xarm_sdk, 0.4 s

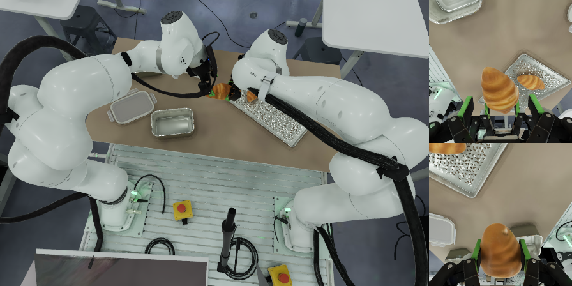R 426 -28 172, 0 37 -93, -100 0 0, 59. L 425 33 206, 0 -38 -93, 100 -1 0, 83. Camera -178 -18 1060, 39 2 -92, 11 -99 2
right.set_servo_cartesian([426.3, -28.3, 171.7, 179.8, 21.8, -90.0])
right.set_gripper_position(603)
left.set_servo_cartesian([425.1, 32.9, 206.3, -180.0, 22.1, 89.4])
left.set_gripper_position(850)

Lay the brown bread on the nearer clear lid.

right.set_servo_cartesian([426.2, -28.1, 171.7, 179.8, 21.7, -90.0])
right.set_gripper_position(190)
left.set_servo_cartesian([424.4, 24.2, 187.1, -180.2, 22.2, 89.4])
